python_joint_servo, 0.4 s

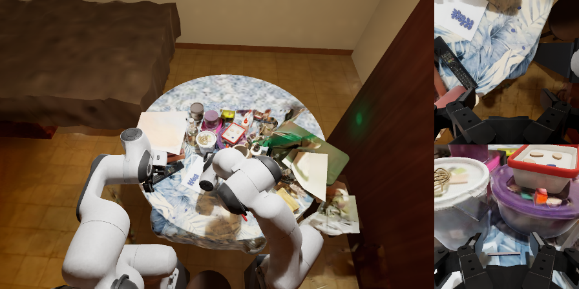R joints 46 36 -16 -118 -116 146 112, 600 -13 50, 83 -18 -53, -21 -98 0, 61. L joints 0 -40 1 -154 1 112 44, 324 273 297, -4 0 -100, -100 -1 4, 85. Camera -126 4 1250, 56 -1 -83, -2 -100 0
right.servo_j([0.808, 0.625, -0.286, -2.059, -2.022, 2.549, 1.951])
right.gripper.move(0.061)
left.servo_j([-0.008, -0.691, 0.016, -2.690, 0.011, 1.960, 0.777])
left.gripper.move(0.085)

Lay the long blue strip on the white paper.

right.servo_j([0.796, 0.672, -0.278, -2.023, -2.081, 2.558, 2.003])
